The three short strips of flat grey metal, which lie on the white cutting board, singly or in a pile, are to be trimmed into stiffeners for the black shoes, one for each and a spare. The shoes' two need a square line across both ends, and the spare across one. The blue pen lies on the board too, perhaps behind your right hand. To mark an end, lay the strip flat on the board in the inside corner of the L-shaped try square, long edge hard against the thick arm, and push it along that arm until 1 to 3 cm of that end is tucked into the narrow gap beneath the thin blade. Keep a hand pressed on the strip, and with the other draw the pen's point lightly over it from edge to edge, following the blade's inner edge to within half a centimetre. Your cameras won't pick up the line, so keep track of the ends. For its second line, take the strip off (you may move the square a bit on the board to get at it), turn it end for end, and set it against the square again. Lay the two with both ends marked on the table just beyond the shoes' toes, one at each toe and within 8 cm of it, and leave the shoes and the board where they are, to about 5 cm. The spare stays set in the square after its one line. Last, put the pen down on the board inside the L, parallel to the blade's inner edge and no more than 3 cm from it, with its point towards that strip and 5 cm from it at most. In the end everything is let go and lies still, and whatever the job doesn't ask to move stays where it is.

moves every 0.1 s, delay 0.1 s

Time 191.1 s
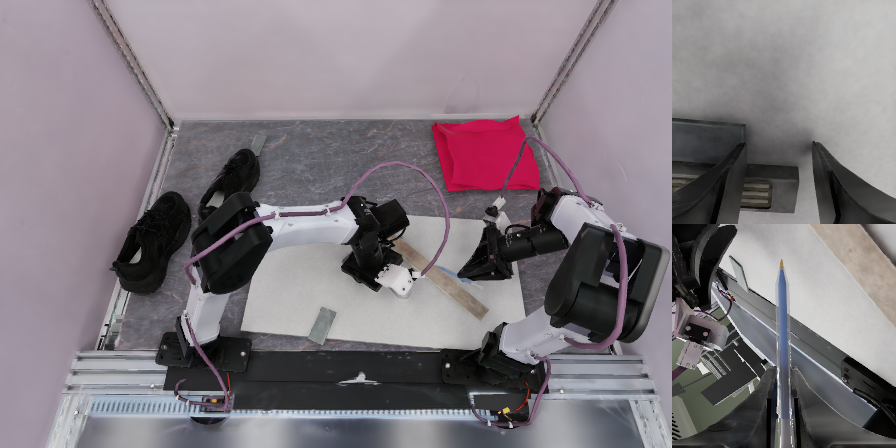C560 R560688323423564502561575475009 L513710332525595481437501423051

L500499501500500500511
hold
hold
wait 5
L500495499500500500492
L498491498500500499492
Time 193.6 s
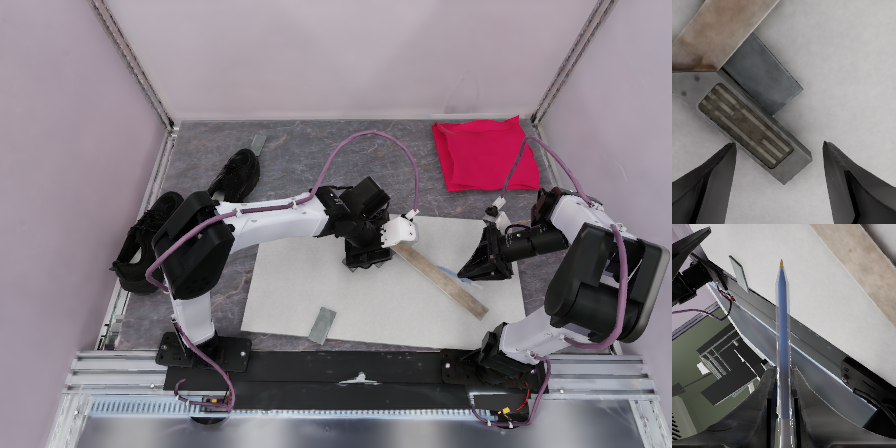C560 R560688323423564502561575475009 L514700342550586508510503401061

L516482540505437474500
L513489532506453480500
L510495524505466486500
L508503514503479491500
L505512508501487496500
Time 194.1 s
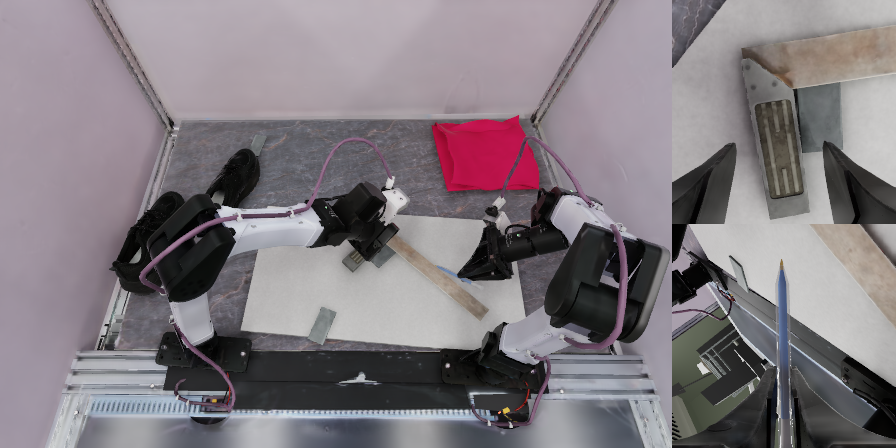C560 R560688323423564502561575475009 L517700353549576542565500424061

L503513505500492498500
L502509503500494498500
L504501503501495496500
L504498504502496496500
L504497504502496496500
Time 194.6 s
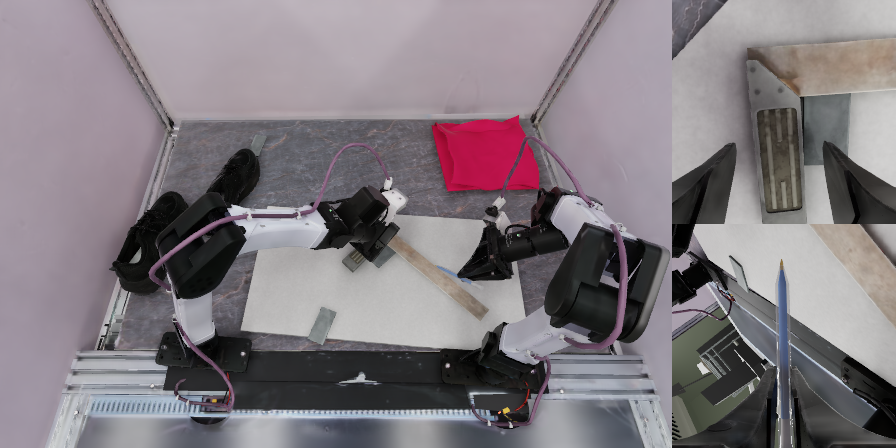C560 R560688323423564502561575475009 L516704353546578542568500426061

L504498504502496496500
L503498503502497496500
L502499501502498498500
L502498501
L502497501
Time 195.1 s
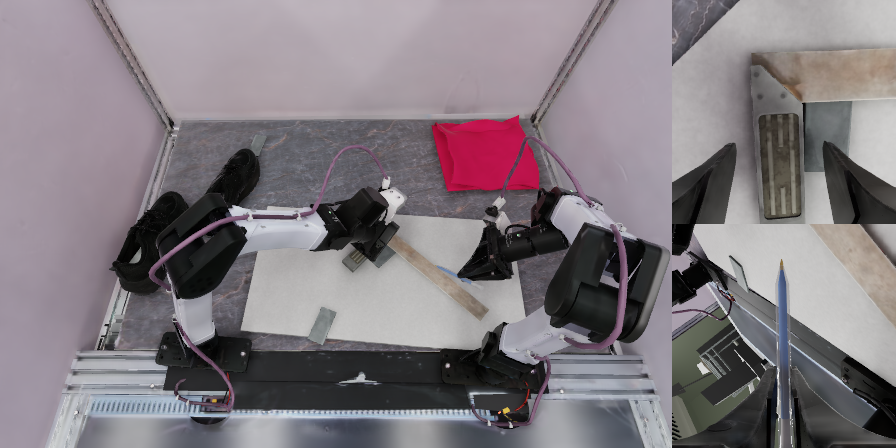C560 R560688323423564502561575475009 L517704354547576545570499429061

L501497501
L500498501
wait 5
R494501503 L500500500500500500500
R489501507499500499493 L500501499499499500500
R476502515497500498493 L499505498499498501500
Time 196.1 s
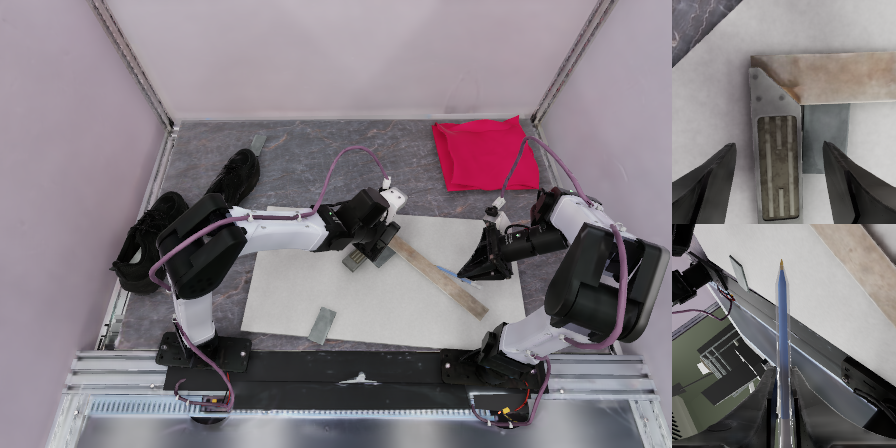C560 R560688323423564501562574475009 L517704354547576545570499429061

R467502523496502497493 L499508497498498502500
R460502531496503496493 L498511497498498502500
R457501537496506496493 L498514496497498503500
R457500542496507496493 L497517496497499504500
R458500543495508496493 L497518496497499504500
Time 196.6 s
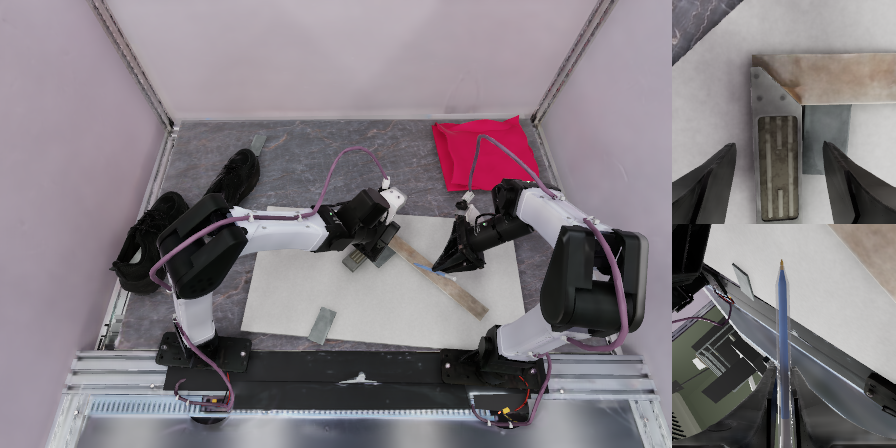C560 R546689328427568493567569473009 L517705354546576546571499430061

R466501537495508497493 L497516496497500504500
R475502531497507497493 L498513496498500503500
R487502522499506497493 L498511496498500503500
R494502517500505498493 L498510497498500502500
R498502512502503498493 L498509497498500502500
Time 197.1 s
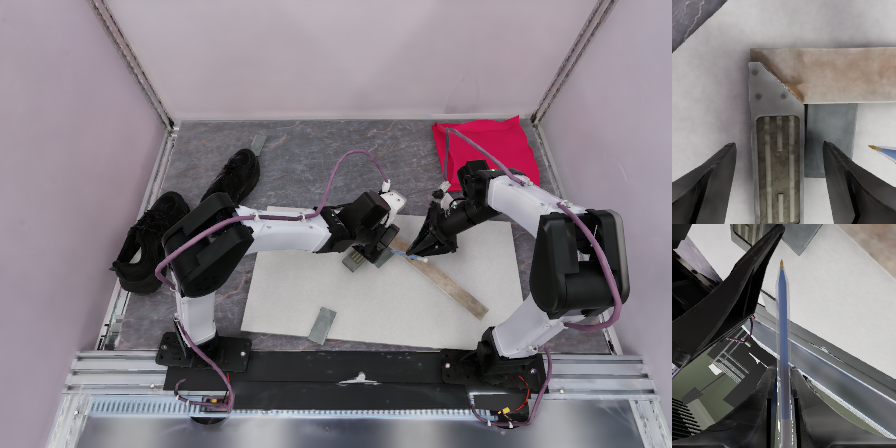C560 R535689336429570492567565464009 L517707353545577545572499430061

R499502510502502499493 L498509497
R500502510503501499493 L498509497
R500502509503501499493 L498509497
R500502508503500499493 L498508497
R500501506 L499506497
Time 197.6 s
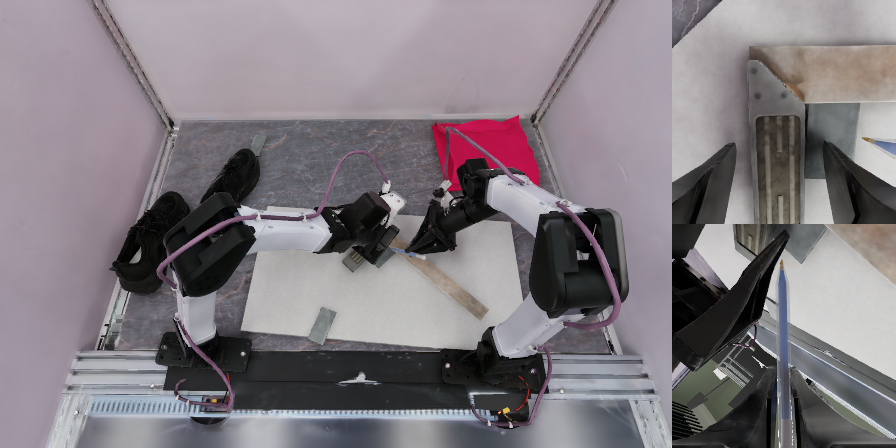C560 R535689338429570494567564463009 L517709353544578545572500430061

R500501503 L499504497
L499504498
L499503498
L499503498
L499503498
L499503498
L499503498
L499503498
L499503498
L499503498
R498502500 L500503497500500501480
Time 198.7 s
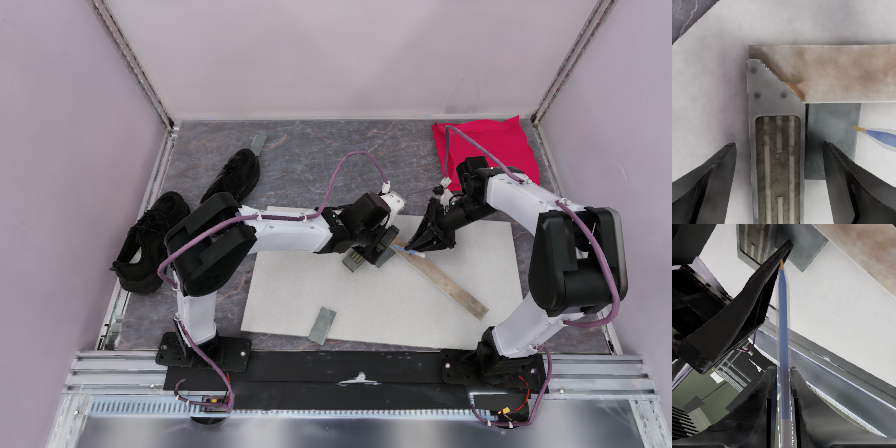C560 R535689339430571495568564464009 L517709353544578545572499430061

R496504501 L500502497500500501480
R494508503 L499502498500500502485
R493512505 L497502499
R494513506 L497502498
R496513506 L497502498
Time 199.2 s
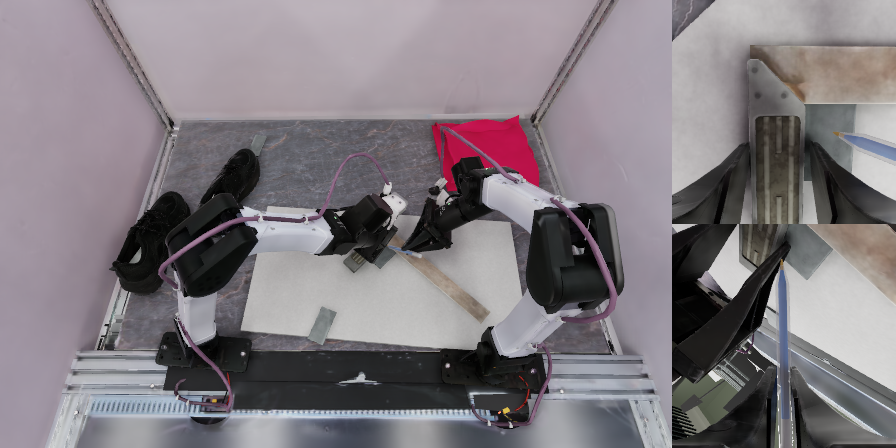C560 R533692340430571494568564465009 L518709353544578545572499431042

R498512505 L497503498
R499511504 L497503498
R499508501 L497503498
R500506500 L497503498
R500504498 L498502498
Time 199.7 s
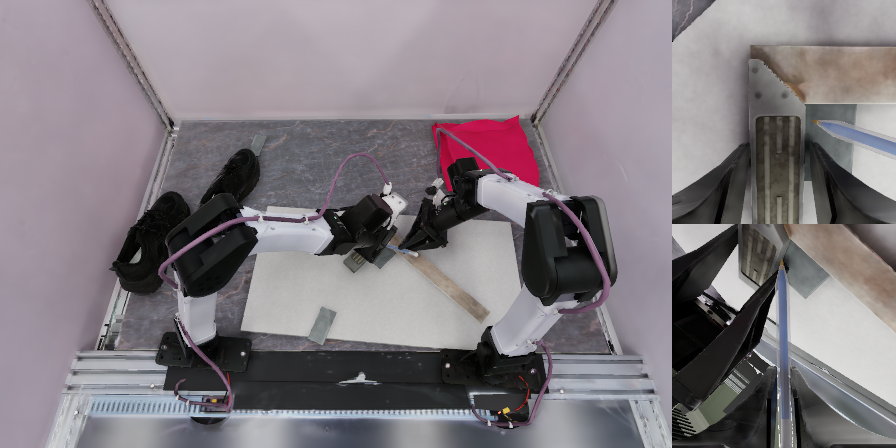C560 R532694342430571494568565465009 L518709353544578545572499431042

R500504498 L497502498
R500504497 L498502498
R500504497 L497502498
R501504497 L497502498
R501503497 L497502498
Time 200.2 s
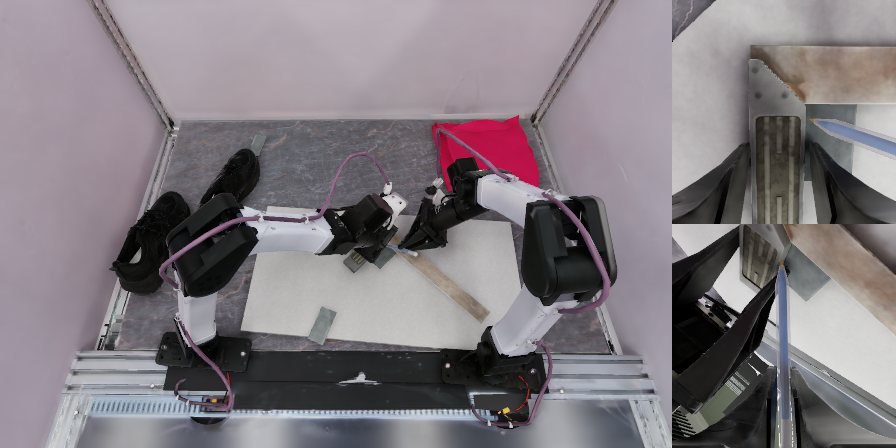C560 R532695342430571495568565465009 L518709353544578545572500431042

R501502498 L498502498
L498502499
L499501499
L498501499
L498501499
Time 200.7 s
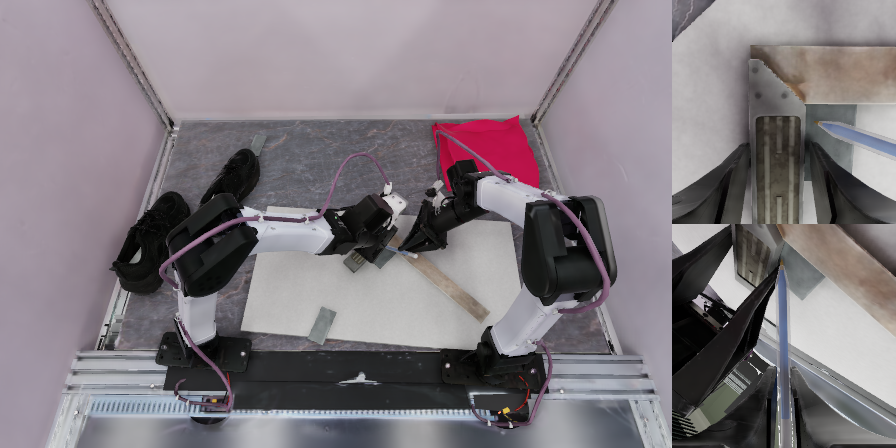C560 R532695342430571494568564464009 L518709353544578545572500431042

L498501499
L498501499
L498501499
L499501499
L499501499
L499501499
R500500501
L499502500
R500501503501501499493
R501501504502501499493
R500502505503501499493
R500502505503500499493
R500503504503500498493
R500503504504499498493
R499503503504499498493
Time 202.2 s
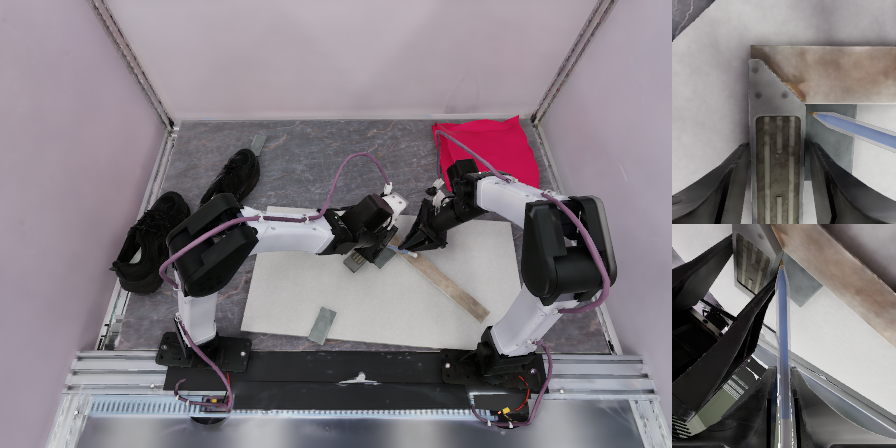C560 R532696343431572496569564465009 L518709353543578545572500431042

R498503503503499497493
R498503502503499497493
R498503502503498497493
R499502502503499497493
R499503503503499497493
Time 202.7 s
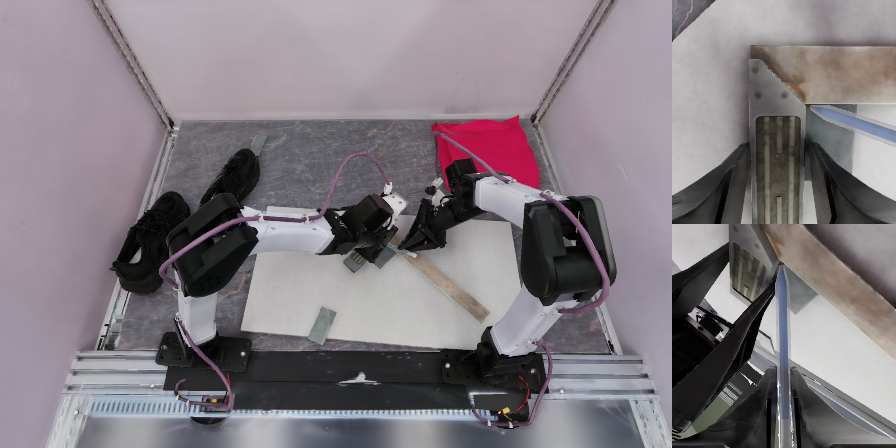C560 R532697343433574497570563467009 L518709353543578545572500431042

R500503503503499497493
R501503504503499497493
R502503503502500497493
R503503502501500497493
R504502501500501497493
R505502500500501497493
R506502499498502497493
R508501498497502497493
R509501496496503497493
R510501494495503497493
R511500494494503497493
R512500493493504497493
R512500492493504497493
R512500492492504497493
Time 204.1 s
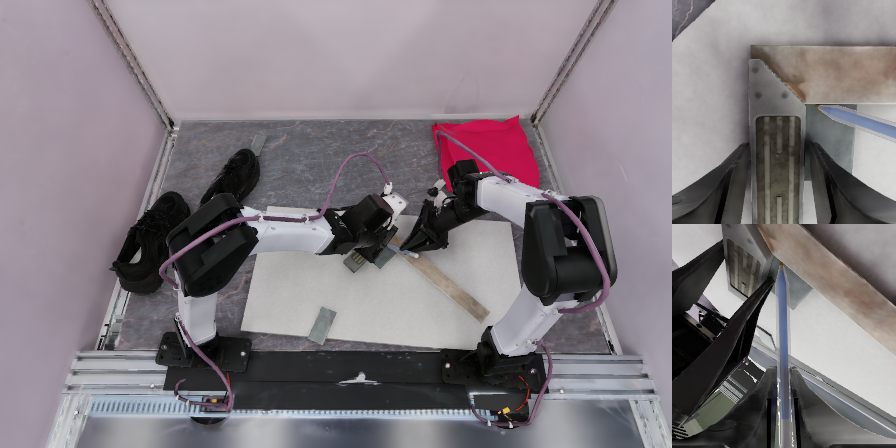C560 R534697342432574496570562463009 L518709353543578545572500431042

R513500492492504496493
R513500492492504496493
R513500492492504496493
R513500491492504496493
R512500491492504496493 L500501500
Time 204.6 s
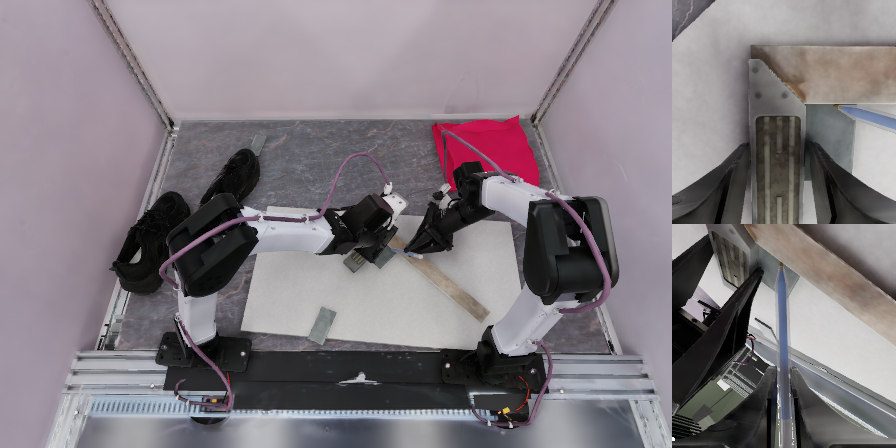C560 R536696341432573493568559457009 L518709353543578545572500431042

R511500491492503496493 L500500500
R510500491493503496493 L501495502501500499500
R509500491493502496493 L503490503502500498500
R508500493494502496493 L504486504502500497500
R507501493495501496493 L504483505502500496500
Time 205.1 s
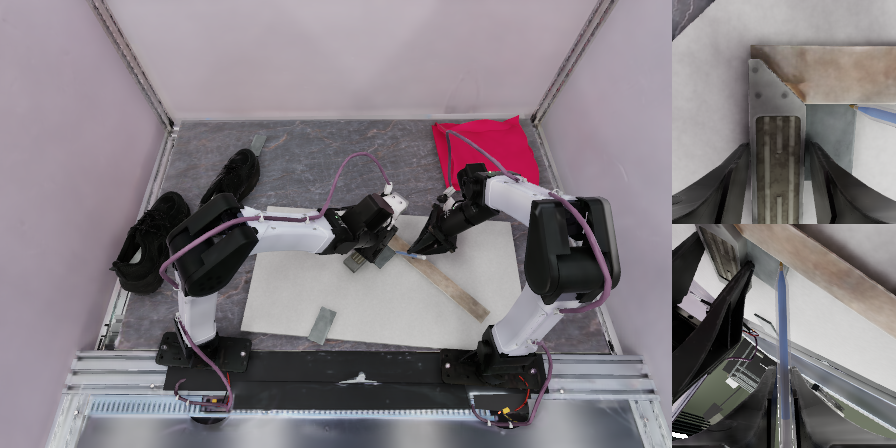C560 R537696340433573492568557454009 L518709353543578545572500431041

R507501493495501496493 L505483505503500496500
R506501494496501496493 L506483505503500495500
R506501494496501496493 L506483506503500495500
R506500494496501496493 L506483506503500495500
R504500495497501497493 L506483506503500495500
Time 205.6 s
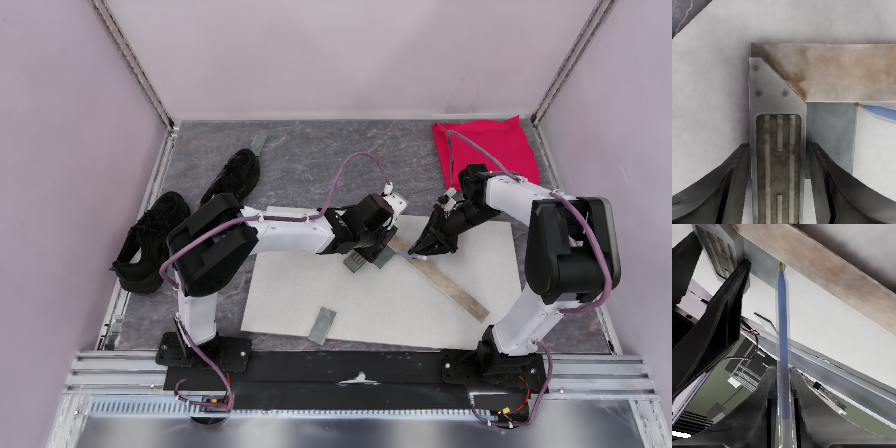C560 R538696339433573491568556452009 L517709353543579545572500431041

R504500496497500497493 L506483506503500495500
L506484506503500495500
R499498502 L505484505503500496500
R498498503 L505485505503500496500
R499498504 L507485506503500495500
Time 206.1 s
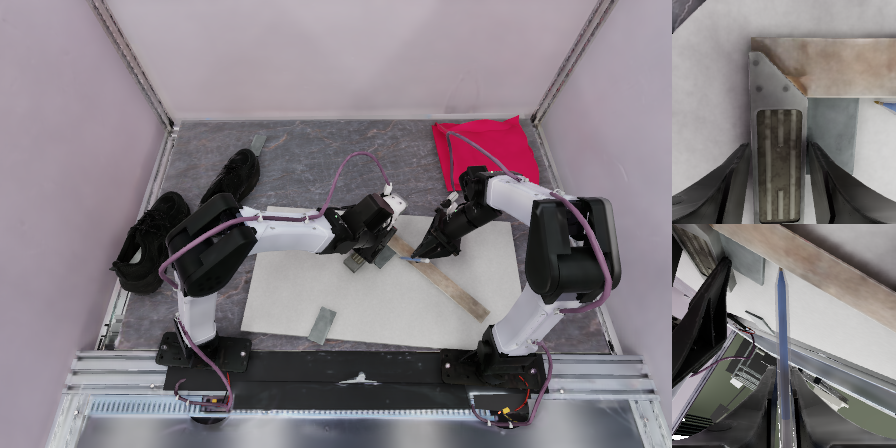C560 R539697337436576488570551450009 L516709352542580544572501431041

R499498504 L508485507503500494500
R499498504 L510485507504500494500
R498499504 L511486507504500494500
R498499504 L510488506504500494500
R498499504 L508491507503499495500
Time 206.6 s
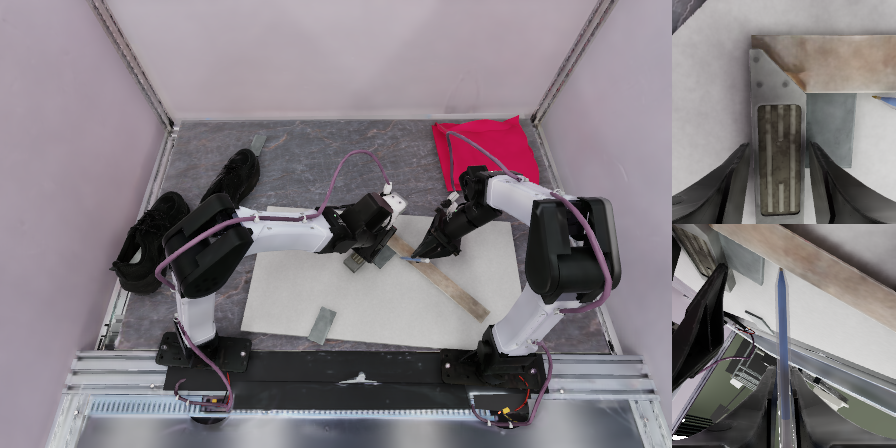C560 R540697337436576488570551450009 L517707352543579544571500430041

R499499504 L507494505502499496500
R499499504 L505496503
R499499503 L504497502
R499499502 L503498502
R499499501 L502498501
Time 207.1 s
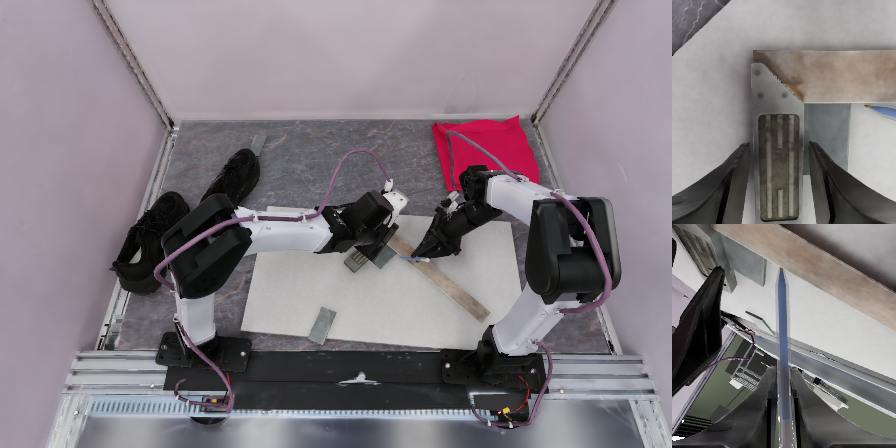C560 R540696337436576488570551450009 L518705353545576546572500430041

hold
hold
hold
hold
L498502499
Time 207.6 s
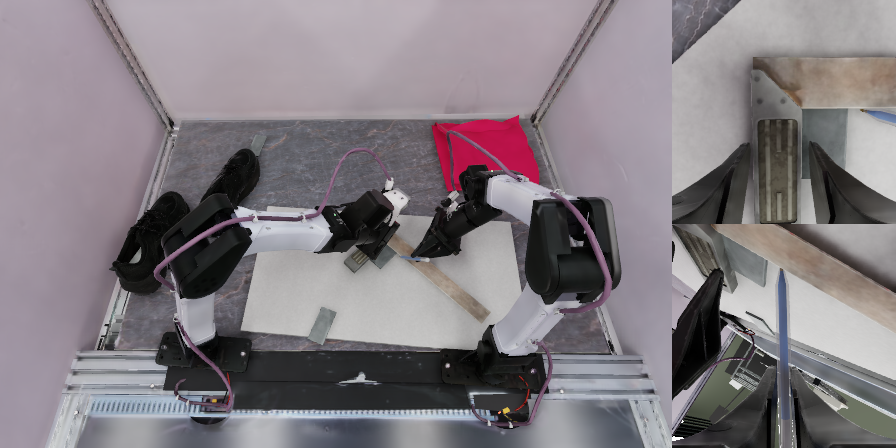C560 R540696338436576488570551450009 L519705353546576546572499430041

L498502499
L498502498
L499502498
L498502498
L498502499
L499501500
L499501500
hold
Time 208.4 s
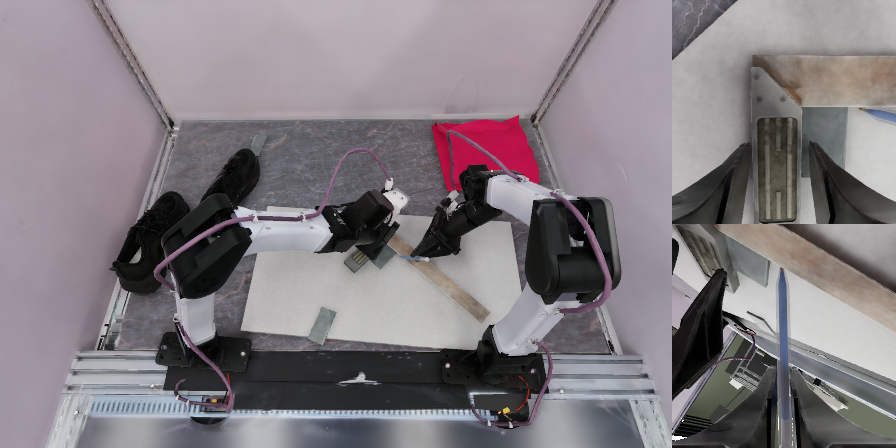C560 R539696338435576489569552450009 L519705353545576546572499430041

hold
hold
R499499498 L500498500501501500520
R498499496 L500494501501500499520
R496497493 L501485502502500497515
R495495490 L501477504503500495500
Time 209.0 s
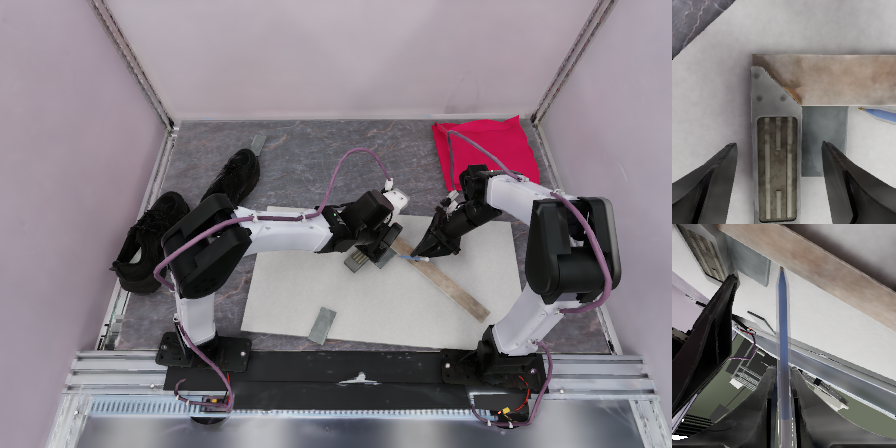C560 R539696338435575489569552450009 L519705353546576546572499430060

R498488487 L503476503503500495500
R501483484500500500493 L503479502502500496500
R515481477503498503493 L509490495499500500500
R528481470506497505493 L514499488497501503500
R547488461512494509493 L521505480494501505500
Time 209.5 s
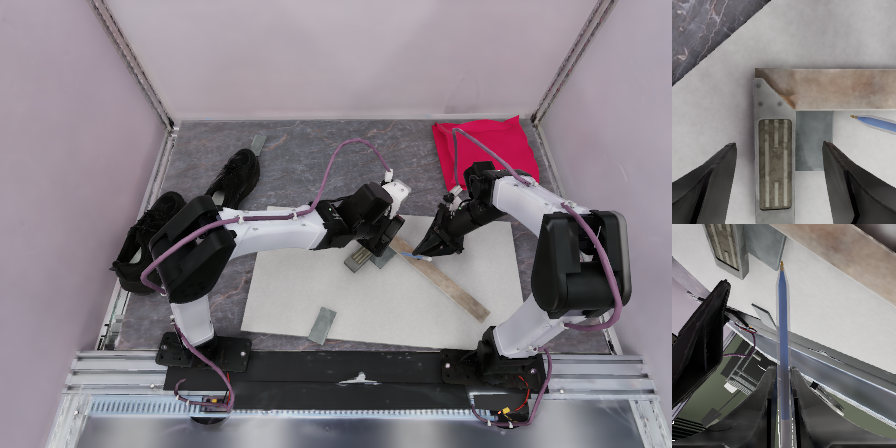C560 R541690336434575494569557454009 L521696354550572548572497430060

R558494455516491512493 L525513473492501508500
R550499457516488512493 L522526472490500511500
R538500461514487512493 L516535473490499514500
R516500470509486509493 L504541481491498515500
R503500477504489507493 L496543488493498514500
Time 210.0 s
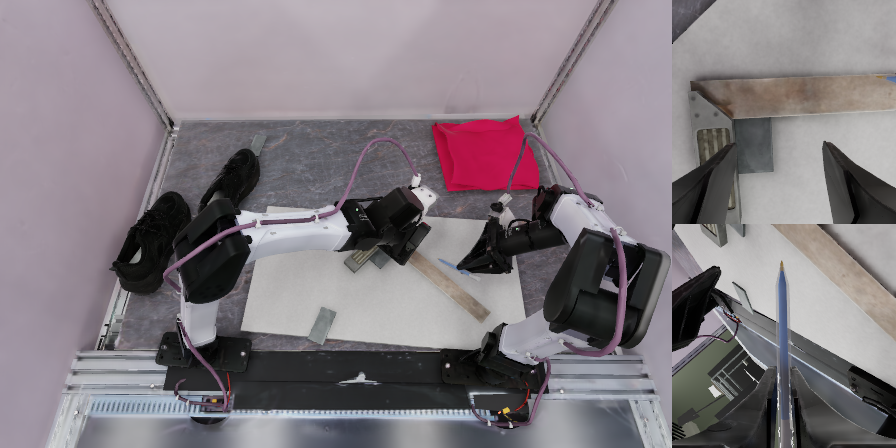C560 R562688327427568508563571468009 L533695345550577540569493428060

R496501482499492506493 L491541495495497512500
R494501486497495505493 L490538498497498511500
R494501488495497504493 L492532499498498509500
R494502489494498504493 L493527500499498508500
R495501490495499503493 L494522501500498506500
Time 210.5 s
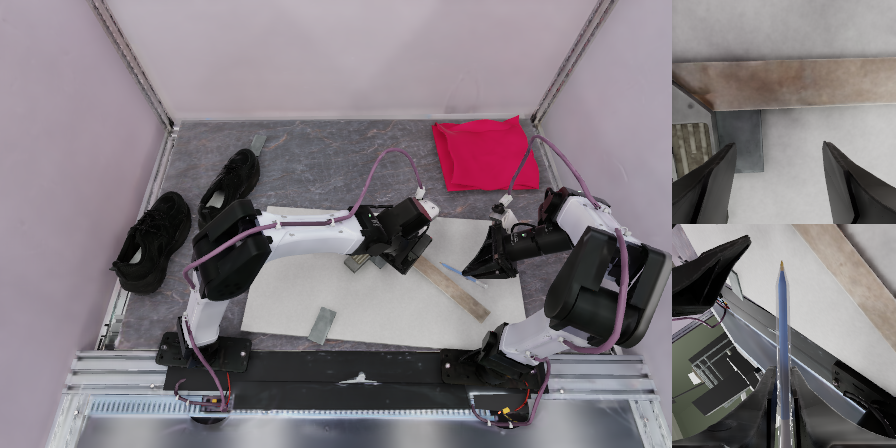C560 R563688323425565505563574477009 L532703342542583536570495429060

R497501493496499502493 L495519501500499505500
R498499497 L496518501500499505500
L496518501500499505500
L496518501500499505500
L496518501500499505500
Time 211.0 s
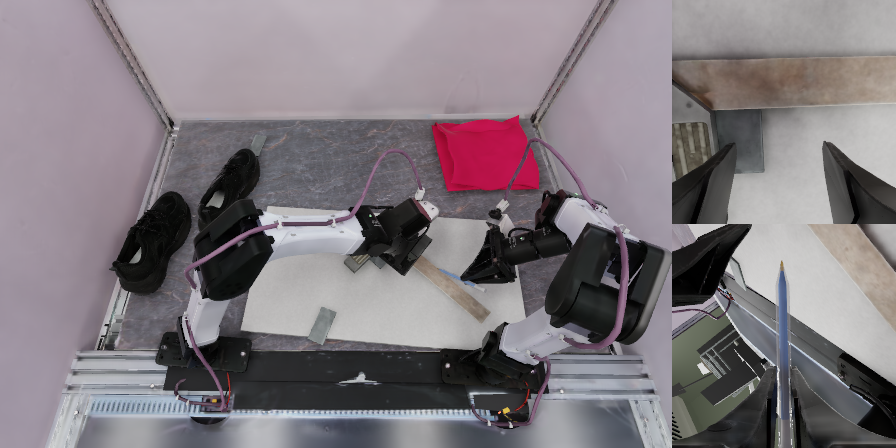C560 R562688321423564502561575474009 L531704342542584536570495429060

L496516501500499505500
L497510501501499503500
L499503501
hold
L501498500
